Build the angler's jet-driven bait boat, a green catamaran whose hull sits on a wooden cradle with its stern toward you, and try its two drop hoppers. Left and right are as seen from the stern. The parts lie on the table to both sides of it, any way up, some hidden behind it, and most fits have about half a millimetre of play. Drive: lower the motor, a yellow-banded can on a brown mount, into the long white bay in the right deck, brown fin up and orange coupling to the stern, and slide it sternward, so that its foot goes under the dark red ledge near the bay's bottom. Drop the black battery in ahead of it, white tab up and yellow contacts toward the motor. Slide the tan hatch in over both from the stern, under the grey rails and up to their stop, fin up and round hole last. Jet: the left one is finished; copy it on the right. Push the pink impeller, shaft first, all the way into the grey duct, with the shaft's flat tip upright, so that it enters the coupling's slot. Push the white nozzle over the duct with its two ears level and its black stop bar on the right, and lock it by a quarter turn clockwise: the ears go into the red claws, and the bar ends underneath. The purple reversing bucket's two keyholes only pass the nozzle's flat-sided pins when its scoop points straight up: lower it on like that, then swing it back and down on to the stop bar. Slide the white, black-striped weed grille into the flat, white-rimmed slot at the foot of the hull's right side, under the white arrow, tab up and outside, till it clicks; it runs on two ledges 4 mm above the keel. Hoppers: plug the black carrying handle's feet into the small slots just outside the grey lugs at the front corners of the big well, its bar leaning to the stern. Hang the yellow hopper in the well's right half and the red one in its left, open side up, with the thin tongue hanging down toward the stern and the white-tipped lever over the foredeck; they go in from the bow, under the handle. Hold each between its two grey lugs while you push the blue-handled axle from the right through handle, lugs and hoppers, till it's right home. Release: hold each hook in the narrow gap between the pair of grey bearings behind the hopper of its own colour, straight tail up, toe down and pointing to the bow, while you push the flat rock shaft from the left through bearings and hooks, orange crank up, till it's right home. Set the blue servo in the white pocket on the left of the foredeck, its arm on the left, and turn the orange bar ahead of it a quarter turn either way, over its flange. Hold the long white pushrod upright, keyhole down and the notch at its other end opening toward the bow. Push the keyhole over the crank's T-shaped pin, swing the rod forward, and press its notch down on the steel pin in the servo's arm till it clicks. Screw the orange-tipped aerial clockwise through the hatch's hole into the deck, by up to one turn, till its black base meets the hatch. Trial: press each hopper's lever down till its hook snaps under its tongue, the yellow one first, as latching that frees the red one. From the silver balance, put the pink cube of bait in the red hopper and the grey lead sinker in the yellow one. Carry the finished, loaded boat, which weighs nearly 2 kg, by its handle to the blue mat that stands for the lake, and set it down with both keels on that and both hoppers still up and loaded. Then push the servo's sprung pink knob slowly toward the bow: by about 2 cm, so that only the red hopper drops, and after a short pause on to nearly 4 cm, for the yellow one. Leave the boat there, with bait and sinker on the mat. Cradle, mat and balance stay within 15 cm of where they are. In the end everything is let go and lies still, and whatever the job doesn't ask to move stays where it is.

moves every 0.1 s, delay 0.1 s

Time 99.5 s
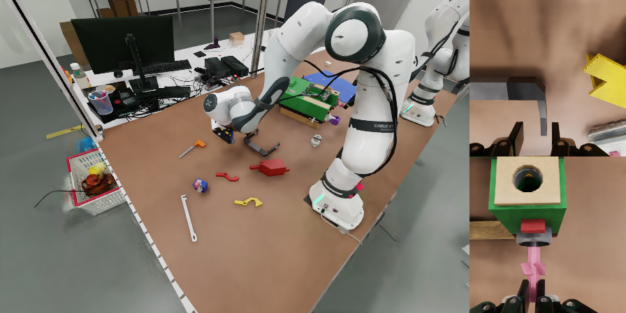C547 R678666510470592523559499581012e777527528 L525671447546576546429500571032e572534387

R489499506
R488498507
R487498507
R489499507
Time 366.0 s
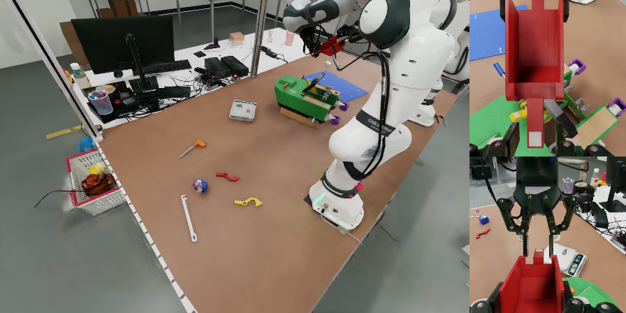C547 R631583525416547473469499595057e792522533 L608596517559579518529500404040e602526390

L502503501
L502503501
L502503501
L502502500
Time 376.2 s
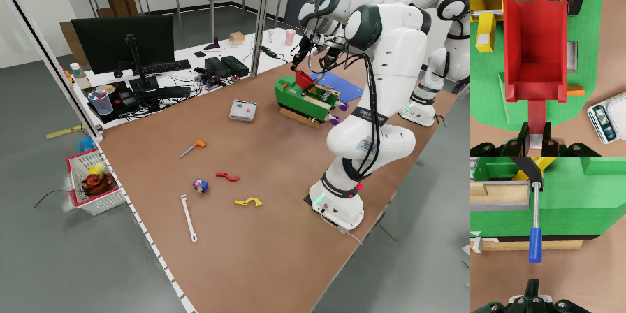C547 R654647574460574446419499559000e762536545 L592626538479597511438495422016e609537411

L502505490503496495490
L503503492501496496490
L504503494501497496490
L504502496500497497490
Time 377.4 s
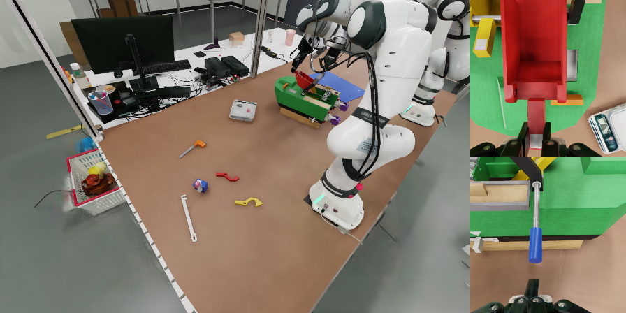C547 R654647574460574446419499559000e762536545 L592627535484598513440501420016e608535408

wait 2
L500501502497500502490
L502500503495500504490
L503500505493500507490
L502499508492500509490
L501500510494500508490
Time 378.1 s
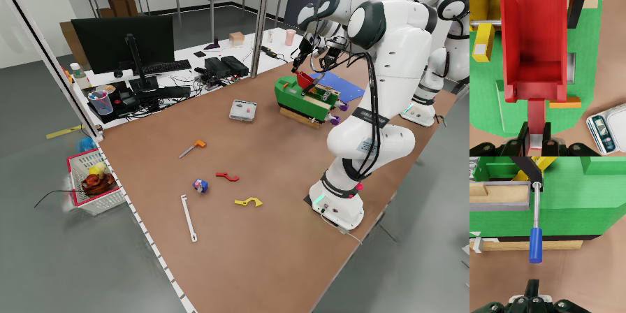C547 R654647574460574446419499559000e762536545 L593627534482598511440498420016e608535408

L499501510496499506490
L497502509497499504490
L496501508497499504490
L496500507497500504490
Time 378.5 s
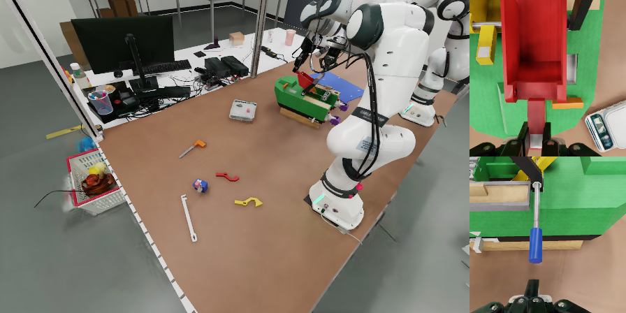C547 R654647574460574446419499559000e762536545 L594627535479598508440494420016e609537411

L498500509499500503490
L498499508
L498498506
L497498505
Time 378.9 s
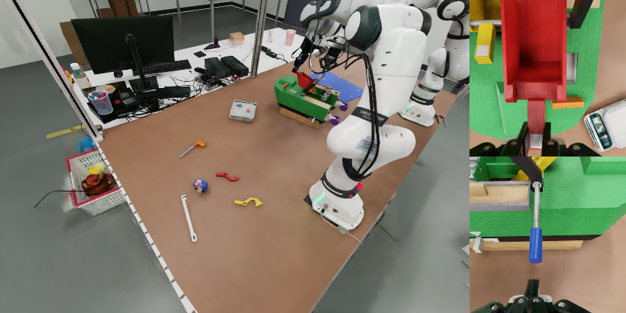C547 R654647574460574446419499559000e762536545 L594628536479597507440492420016e609538412

L497497505
L498498504
L498499503
L499500502
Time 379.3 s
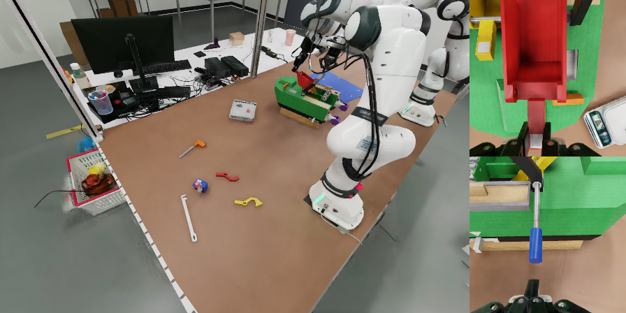C547 R654647574460574446419499559000e762536545 L594627537477597507440491420016e610538413

hold
hold
hold
hold
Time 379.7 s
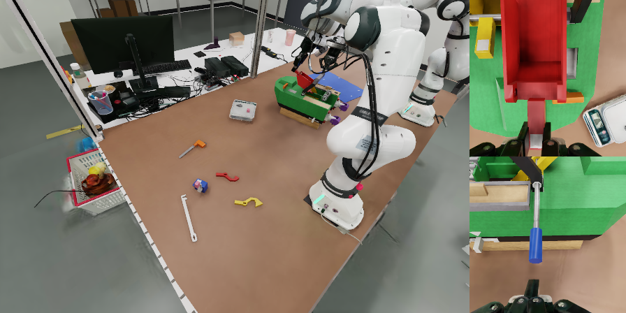C547 R654647574460574446419499559000e762536545 L593627537476597506441491420016e610539413

hold
L500501500
L500502499502500499490
L500502499503500499490
L499503498504500499490
L499504497506500499490
L499503495508501499490
L500502491511501501490
L500499488513501502490
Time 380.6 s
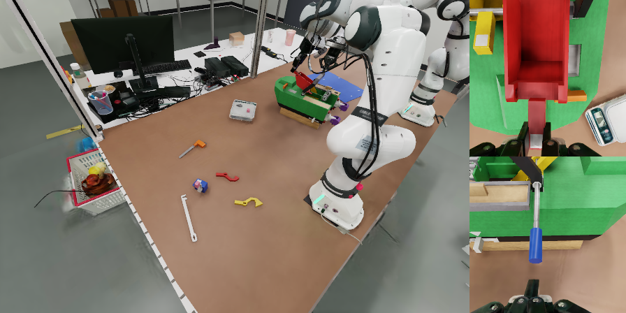C547 R654647574460574446419499559000e762536545 L592628538476597510440493420016e610538412

L502498487511500501490
L503498487508500500490
L503498489505500499490
L503499490503501499490
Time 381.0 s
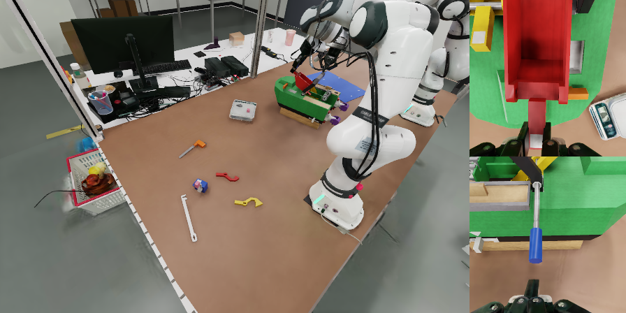C547 R654647574460574446419499559000e762536545 L592628537474595518441499419016e610535408

L503499491
L502499492
L502499492
L501500493
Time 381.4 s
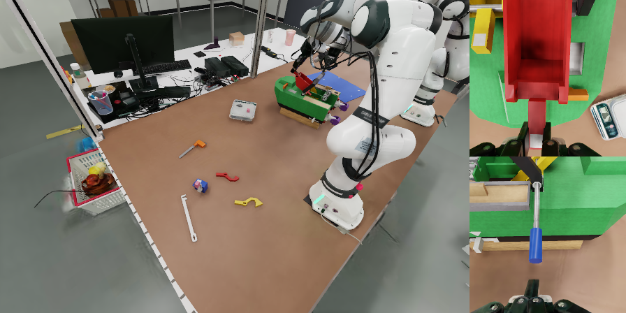C547 R654647574460574446419499559000e762536545 L592628537475595520440501420016e610534406

L500501494
L499502496
L499502498
L498502499
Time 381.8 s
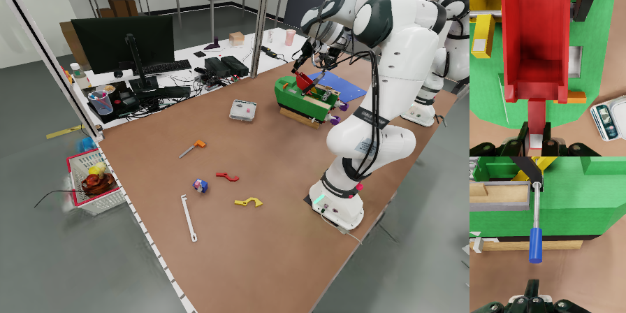C547 R654647574460574446419499559000e762536545 L593628535475595521440502420016e610533404

L498502500
L498502500
L498502500
L498502500
L498502500
L498502500
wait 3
R497502497 L504501498502500504490
R494505493 L508502495505499507490
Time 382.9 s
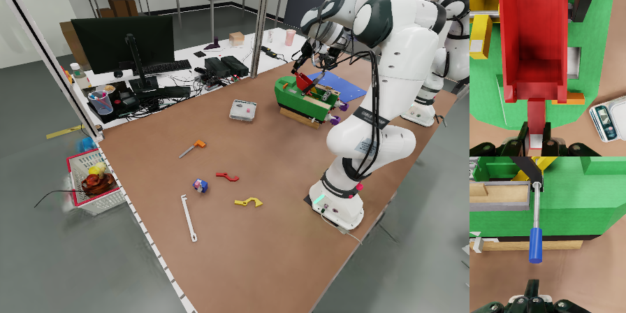C547 R654647574460574446419499559000e762536545 L593628535475595521440502420016e610533404

R493506491 L515506489505499507490
R492506491 L521509485504499504490
R493506492 L524509481504499500490
R493505494 L524507481504499499490
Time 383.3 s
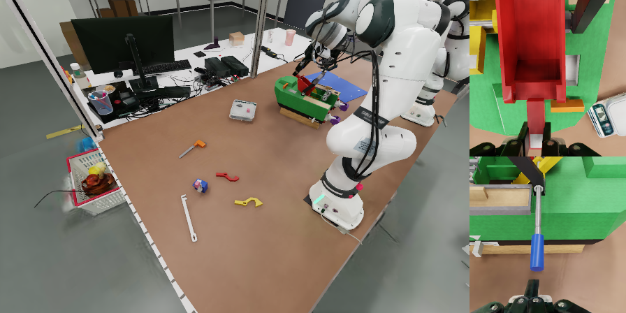C547 R653648571460574446419499558000e762536545 L596631533468592521440498420016e612532404

R495505497 L522509483504499498490
R496505499 L520512485503499497490
R496505501 L516518488502498496490
R497505501 L511522492501498495490
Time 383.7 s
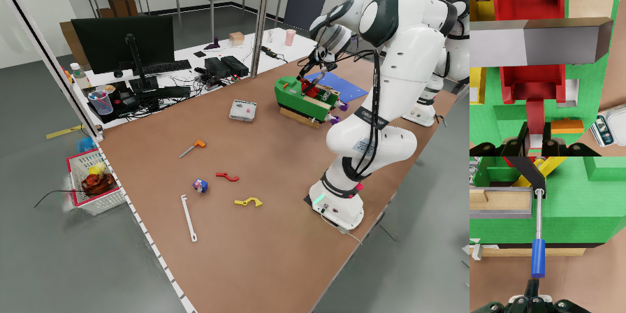C547 R653648570460574446419498558000e762536544 L601635529468592521439498420016e613531402

R497505501 L509520494501498495490
R497504501 L508520496501498495490
R497503501 L507518497501498495490
R497501501 L506517498500498495490
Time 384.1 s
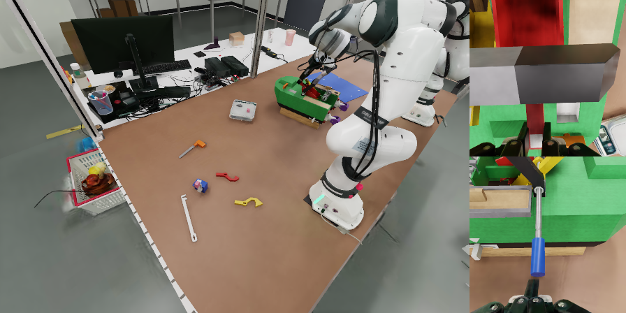C547 R652648570460574446419499559000e761536544 L603639527470593521439498421016e613531402

R497500502 L505516498500498495490
R497499502 L505515499500498495490
R498499502 L506512498501498495490
L508509496501498496490
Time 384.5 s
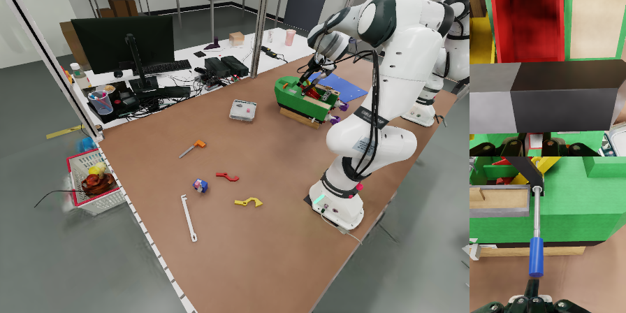C547 R652649570460575446419499559000e761537544 L603643527471594520440498420016e613532404

L509507495501499496490
L509505496501498496490
L508505496501498496490
L508505496501498496490
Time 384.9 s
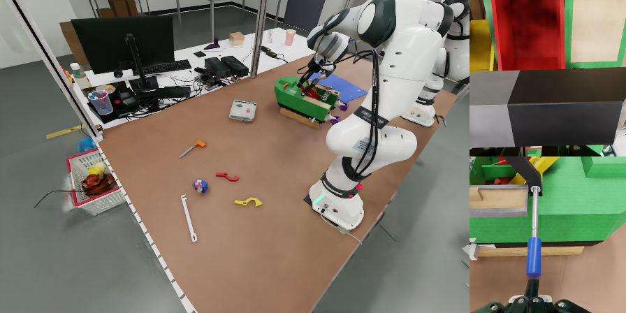C547 R652649570460575447419499559000e761537544 L604644526471594520439498420016e613532404

L508504496501498496490
L508504496501498496490
L508504496501498496490
L507503497501499497490
L506501498501499498490
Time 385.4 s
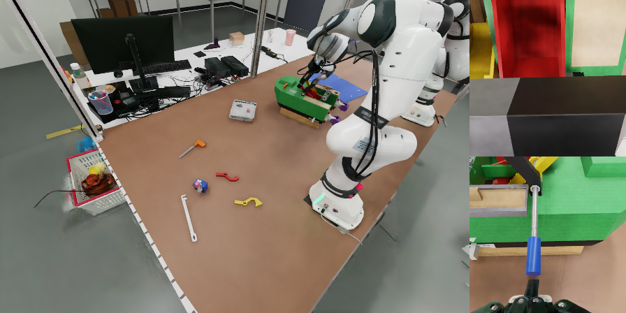C547 R652649571460575447419499559000e761537544 L605645526473594519440499420016e613532404

L504499499
L502497500
L501496501
L501496501
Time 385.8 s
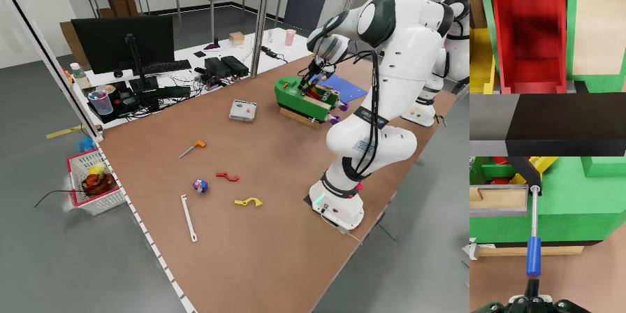C547 R652649571460575447419499559000e761537544 L606646525474595519440500420016e613532404

L501496501
L501496501
L501497501
L500498502
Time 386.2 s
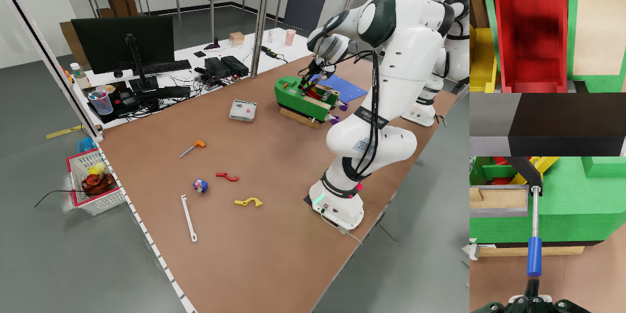C547 R652649570460574446419499559000e761537544 L606646525474595520441501419016e613532403

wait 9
L499501502
L499502503
L499502503
L499502503
L499502503
L499502503
L499502503
L499502503
L499501503
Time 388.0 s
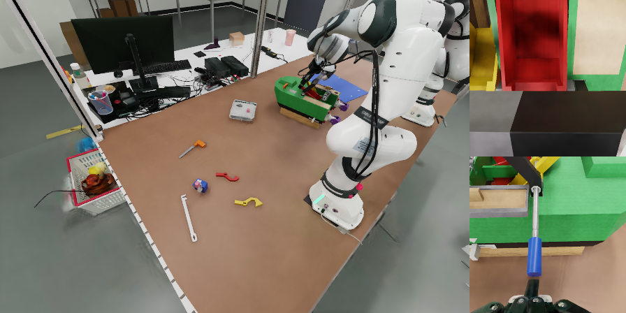C547 R652649570460574446419499559000e761537544 L606645525474595520441501419016e613532403

L499501502
hold
hold
R499500498
